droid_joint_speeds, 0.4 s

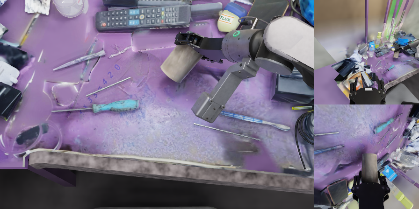R joints 72 45 -94 -89 -29 -14 36, 516 -76 93, 40 44 -81, 26 79 56, 59. L joints 26 42 -57 -121 -17 57 -68, 363 419 294, 74 -32 -59, -40 -92 -1, 70. Camera 151 9 851, 30 -1 -95, -1 -100 1

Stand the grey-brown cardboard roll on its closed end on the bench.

[0.01, -0.13, -0.17, -0.22, -0.69, 0.38, -0.04, 0.30, 0.00, 0.00, 0.00, 0.00, 0.00, 0.00, 0.00, 0.00]
